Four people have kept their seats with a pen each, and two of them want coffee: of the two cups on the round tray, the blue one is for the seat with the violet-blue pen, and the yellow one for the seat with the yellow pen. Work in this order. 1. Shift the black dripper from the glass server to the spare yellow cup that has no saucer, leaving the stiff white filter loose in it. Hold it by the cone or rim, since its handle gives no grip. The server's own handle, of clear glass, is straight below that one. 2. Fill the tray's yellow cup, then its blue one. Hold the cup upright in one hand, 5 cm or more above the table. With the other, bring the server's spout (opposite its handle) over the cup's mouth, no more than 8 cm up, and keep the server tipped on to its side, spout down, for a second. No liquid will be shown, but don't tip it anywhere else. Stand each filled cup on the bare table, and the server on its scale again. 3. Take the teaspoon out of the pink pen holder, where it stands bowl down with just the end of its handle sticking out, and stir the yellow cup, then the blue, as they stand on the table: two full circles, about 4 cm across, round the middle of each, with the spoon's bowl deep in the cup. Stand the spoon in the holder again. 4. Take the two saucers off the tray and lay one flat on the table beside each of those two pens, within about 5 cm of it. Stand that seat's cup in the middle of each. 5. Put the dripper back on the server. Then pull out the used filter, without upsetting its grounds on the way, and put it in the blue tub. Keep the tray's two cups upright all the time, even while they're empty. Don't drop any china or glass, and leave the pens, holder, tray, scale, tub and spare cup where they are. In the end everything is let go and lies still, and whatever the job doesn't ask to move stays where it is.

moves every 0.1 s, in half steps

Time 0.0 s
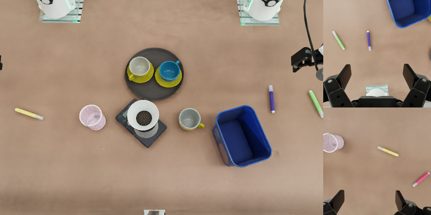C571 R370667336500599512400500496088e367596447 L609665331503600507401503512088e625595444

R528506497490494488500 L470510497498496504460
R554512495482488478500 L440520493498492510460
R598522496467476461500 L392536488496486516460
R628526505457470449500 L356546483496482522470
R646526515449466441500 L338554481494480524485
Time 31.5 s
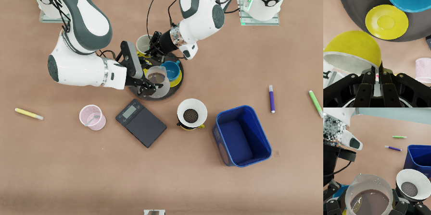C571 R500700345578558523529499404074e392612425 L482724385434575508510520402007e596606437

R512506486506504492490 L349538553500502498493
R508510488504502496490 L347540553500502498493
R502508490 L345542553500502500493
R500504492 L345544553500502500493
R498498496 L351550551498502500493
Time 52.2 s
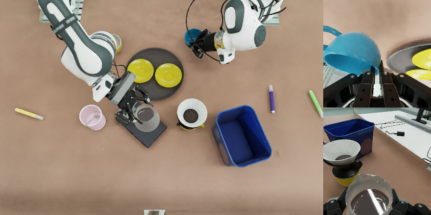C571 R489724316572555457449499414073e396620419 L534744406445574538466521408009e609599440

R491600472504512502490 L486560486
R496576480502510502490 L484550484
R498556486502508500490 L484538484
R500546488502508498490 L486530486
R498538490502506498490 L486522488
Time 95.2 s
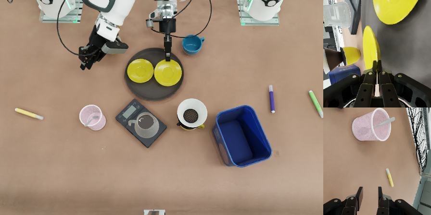C571 R422725367446566449452425455030e390598453 L509746388502554416500584554004e579614444

R551514533500490502500 L586370478494492502496
R593528556500480502500 L633410469496486500496
R624540574500474502500 L663448465498482500496
R642548583500472502500 L675478464500480500496
R648554583500472502500 L677492464500478502496
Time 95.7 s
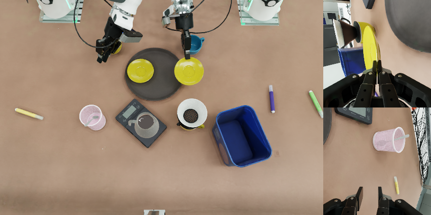C571 R437728377453567442457426449030e394599454 L529733382511551415495586551004e592603450

R648554579500472502500 L673496466500478504496
R646556577498472502500 L667494467500478506496
R646554575498472502500 L661490467500478506496
R646554573498470502500 L659486465498480508496
R641556569498472502500 L657486463498480508496
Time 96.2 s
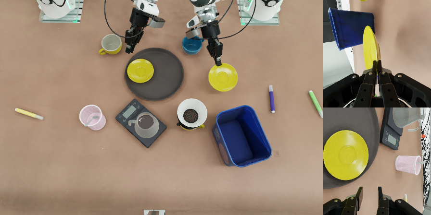C571 R467737395467567434469426440030e409606455 L566735375530551419486586549004e602598450

R635558565498472502500 L655486461496482508496
R597576534498480502500 L645502461496486508496
R558592507498488502500 L635518463496490508496
R524590486 L607548470498494508496
R508580478 L584572476498498506496
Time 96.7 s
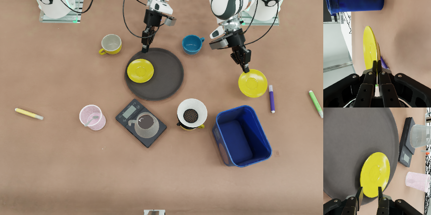C571 R481750400473565429477424439030e420615455 L595738368540549423479587545004e608597448

R508562482 L550582483500502506496
R510548490 L528590487500504504496
R510540494 L508570488500506504496
R510536498 L494544484500506504496
R508530498 L488522480498506504496
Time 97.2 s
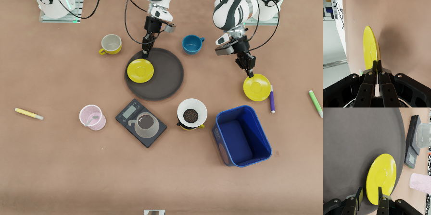C571 R481756398472564429478424440030e424620453 L601750369541551424478586546004e603602439

R508524500 L486506478498506504496
R508520500 L488500480496506504496
R508518500 L492500482496508504496
R508516500 L494502486498506502496
R506514500 L498502494
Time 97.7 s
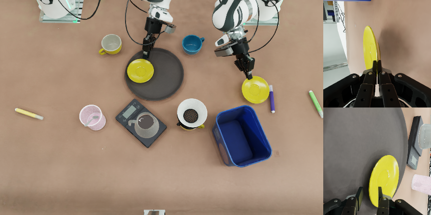C571 R481758398473565429477424439030e425621452 L600750366538550422478587545004e603602438

R502510500 L500504498
R502506500 L498504500
L498504502
L500504502
L498504502
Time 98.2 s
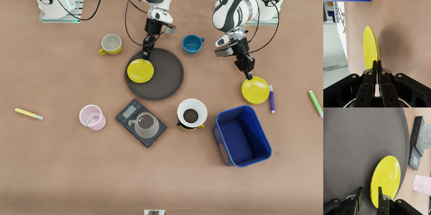C571 R481759398473566430477425438030e425621452 L600750366538550422478587545004e603603437

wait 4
R498502494 L498510504
R496502488 L498520506
R494502482 L498526508
R490502476 L498528506
R485502472 L496526502
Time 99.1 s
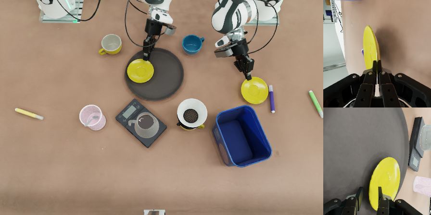C571 R482759396474566430477425438030e425621451 L600753367538551423478586546004e601604435

R483502472 L496522500
R486500480 L496512498
R490498490 L498504498
R492496498 L498498498
R494494500 L498494498
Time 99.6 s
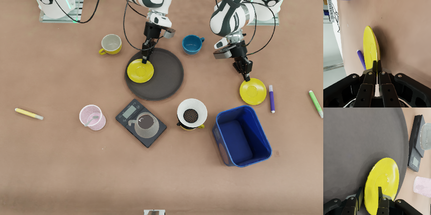C571 R481760393474566430476425438030e424622450 L600757368538552423477585547004e599606432

R494494500 L498492498
R494494500 L500492498
R494494500 L498492500
R494494500 L498494502
R494494500 L498496502
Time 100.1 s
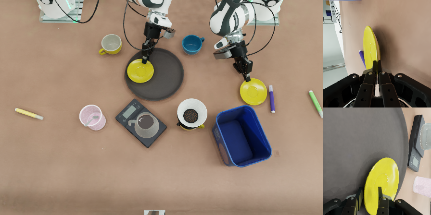C571 R480760393474566430476425438030e424622450 L600756367538551422478586545004e599606432

R494496500 L498498504
R496496502
R496496504 L502500504
R498496504 L504500504
R498496502 L504500502
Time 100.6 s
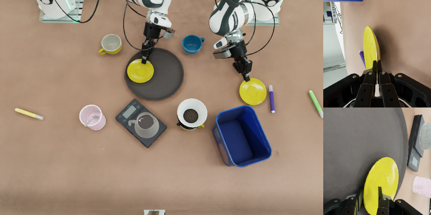C571 R480760393474566430477425438030e425622450 L599756367538550422478586545004e599606433

R498496502 L504500502
R496496500
R496496500
R496496500
R496496500
R498496500
R498496500
R500496500
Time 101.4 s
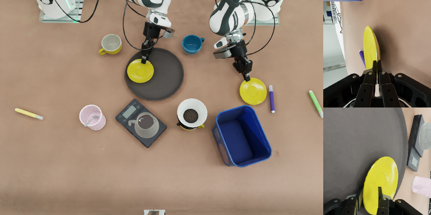C571 R480759393474566429477425438030e424621450 L600756367538550422478586545004e599606433

hold
hold
hold
hold
hold
R500502502502500500470 L500500500500500500534
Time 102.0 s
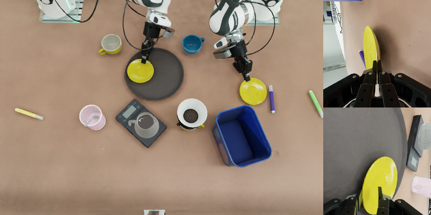C571 R480759393474566429477425438030e424621450 L600756367538550422478586545004e599606433

R500502502502500500470 L500502500500500500534
R500482500488502504471 L500502500500500500534
R498462500476502508486 L498506502500500502522
R500434500470502511493 L490498522500500502510
R506414500470500509494 L481490538
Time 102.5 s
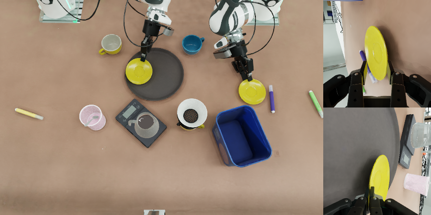C571 R478754393470559425481419444004e424620452 L600756368537550422478587545038e599606434

R496392494476504504500 L479454544
R480372482482508500500 L481418542
R425396464488520500500 L471380543514502490500
R375428451494530500496 L463352545530508481500
R337462439496536502496 L439380555553514471500
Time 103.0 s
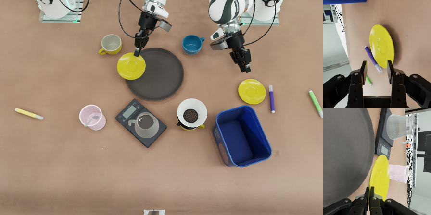C571 R469738389462553424478415452004e418613455 L595744375542553426485584552038e605599445

R321486436496538502496 L423416564567520465500
R321496436496540500496 L413460570577526460500
R327500441496540496496 L403494574583528456500
R333498445496540494496 L389514570589532462500
R337496445494540494496 L381520562591534468500
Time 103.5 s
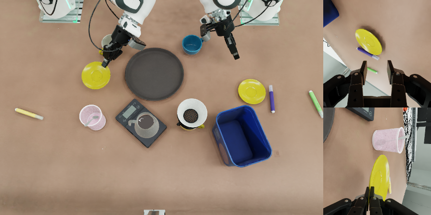C571 R437738377444551434471414458004e409608450 L583735386549570448511555583038e613594458

R339494445494540494496 L377518552592538486500
R341496445494540494496 L375516547592540502500
R341496443494540494496 L377508537587542524500
R341498443494540494496 L379500526581542544500
R343500441494540496496 L386492514575538558500
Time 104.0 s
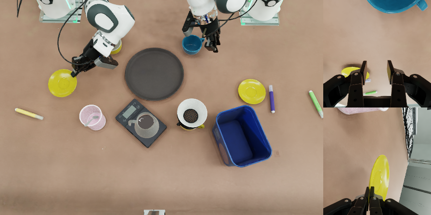C571 R401739365428550452461414469004e401606443 L561737399536592488536498593038e611595456

R345504439492538496496 L396482504569534569500
R367526445492530496496 L400470496563532573500
R387550448492522498496 L400464494560530575500
R423566458492512500496 L398462494558530577500
R449576463492504502496 L398464494558530575500
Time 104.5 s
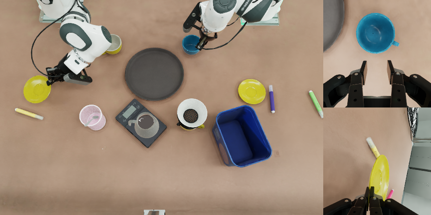C571 R376745358422553467453415476004e397608435 L545733404495595530559479578038e613595452

R479558468490500504496 L396484498557530571500
R497534468490498504496 L394506496559528569500
R509514464490496504496 L410538494543520551500
R511502462490496504496 L428564489527510533500
R511498464490496502496 L446554485512504520500
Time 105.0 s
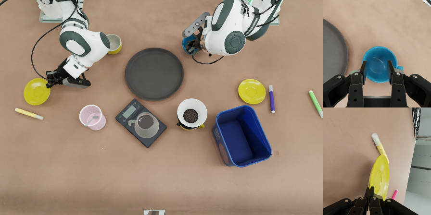C571 R374751359421552468453415477004e399611431 L535734407475578557575478563038e607600439

R509498468490496502496 L458528485504502514500
R507500474492496504496 L464504479498500512500
R502504484494498504496 L470492477496498512500
R500504492 L474490477496496512500
L476492478496496512500
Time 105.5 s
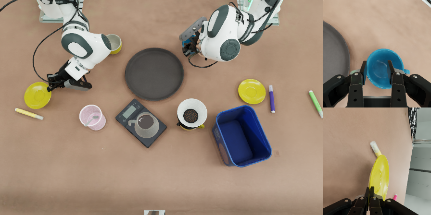C571 R375751354421550465454414479004e400613430 L531738408473575560576478561038e604604434

R498496500 L482494482496498508500
R500492502 L490498486498498506500
R500492502 L496502492
R502494504 L498504496
R502494504 L500504500
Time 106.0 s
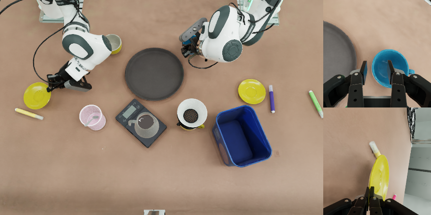C571 R375751354421549464455413480004e401614429 L530737405470575559576482562038e604604434

R502496504 L500506502
R500496504 L500506502
R500496504 L500504502
R498496504
R498496504
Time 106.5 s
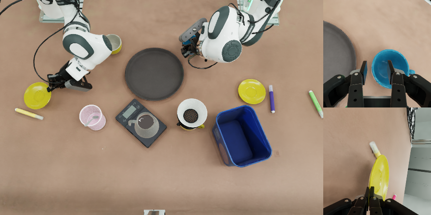C571 R375751354421549464455413479004e401614430 L529738406470575559576481562038e604604433

R498496504
R498496504
R498496504
R498498504
R498500504
R498500504
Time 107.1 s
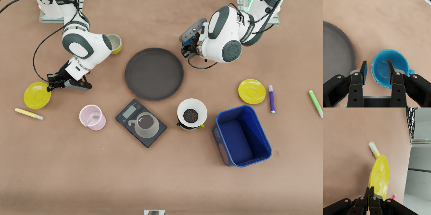C571 R375750354421549464455413480004e401613430 L530738406470575559576481562038e604604433

R498502504
hold
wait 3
R500510500504500490496 L498520506
R500520502510500480496 L494540510
R500526502510500480496 L492558516
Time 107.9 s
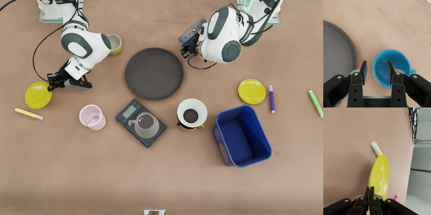C571 R375752355423553465452415479004e400613430 L529740406469575559576482563038e604605432

R494526500510500482496 L492572522
R494526500508500490496 L494574524
R498528498506498494496 L494572522
R500522496506498496496 L496550516
R502520494506498498496 L498528510
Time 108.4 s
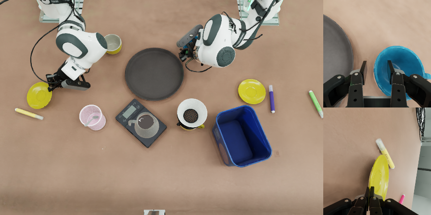C571 R375754356425557467447418478004e398612430 L528751409469574559576481563038e600609427

R500518494 L498510506
R500518494 L496500502
R500518494 L496500502
R500518494 L498500504
R500518494 L498500504
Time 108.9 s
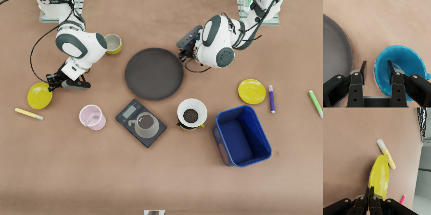C571 R375755356426558467447419477004e398612429 L528752409469574559576481562038e599610426

R500514494
R500510492
R502506492
R504502490 L504500500
R504500494 L504500498
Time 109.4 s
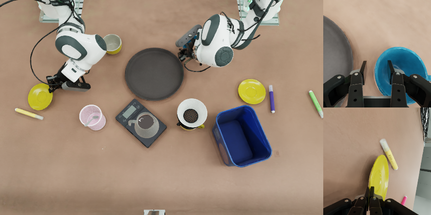C571 R374756355426559467447419475004e398613428 L527752409470575559576482562038e599610427

R504498496 L504500500
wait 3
R500498504
R500498504
R500498504
R500498504
R498498504
R498498504
R498500504500500500534 L502498500500500500462
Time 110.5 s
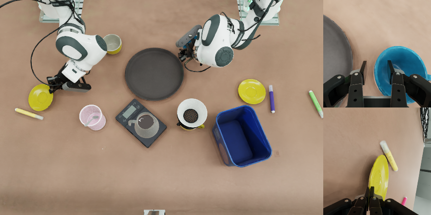C571 R375756354426559467447419476004e398613428 L527752409470575559576481562038e599610427

R498502504500500500534 L502498500498500500462
R500502504500500500534 L502466500498500500463
R500504504500500500522 L502436500498500500478
R518496512500500500510 L514404490500498498490
R536488521 L528378483502494498490
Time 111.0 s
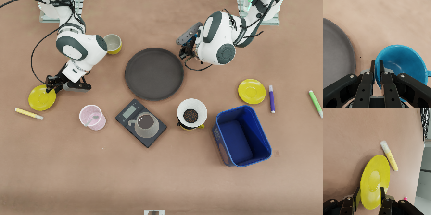C571 R376757355426559467447419475038e398613429 L527746408469575558576483563010e601607430

R540456521 L565390457504484496490
R536420519 L599414432504476494490
R540380517508492494500 L626448415504472494490
R542352521520484486500 L638474407506470492490
R553376537539472473500 L638488407506470492490
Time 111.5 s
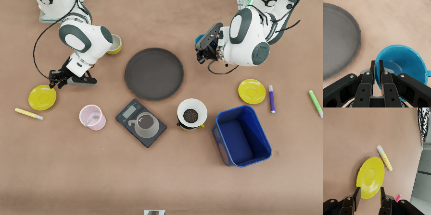C571 R385743356428562468447422468038e394606436 L543734393458575552564483575010e611601436

R561408551555462463500 L634492407506474494490
R569448559565454457500 L630492407506476494490
R573476557567450455500 L628490407506476494490
R575490552565448455500 L626490403506476494490
R579496548563446455500 L626492399506476494490
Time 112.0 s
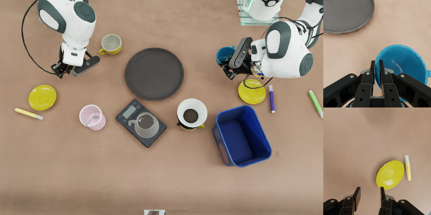C571 R397733364452586483446456429038e379596449 L565734377450575543548482586010e618600433

R583496550559444451500 L626494397506476496490
R587494550555442449500 L626500395508476496490
R587490552547440445500 L626510395510476496490
R589486554541440443500 L626518393510478494490
R589484558533440439500 L606544410510484494490
